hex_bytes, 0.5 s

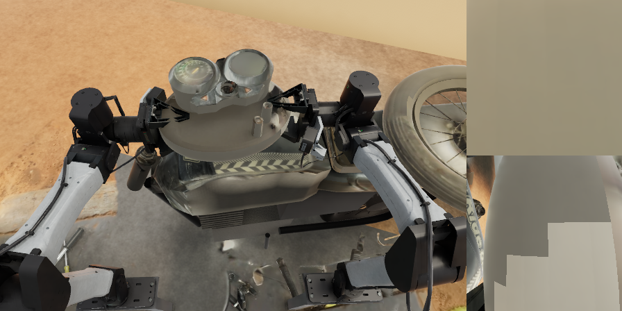R 92 498 402, -100 1 -2, -1 -100 3, 78. L -97 501 366, 100 0 3, 0 -100 2, 78. Camera 632, 1 86 51, 100 -1 0

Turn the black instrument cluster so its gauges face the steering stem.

80A8207FD7FD7FA7EC0077FF7F47FF8018058019F3
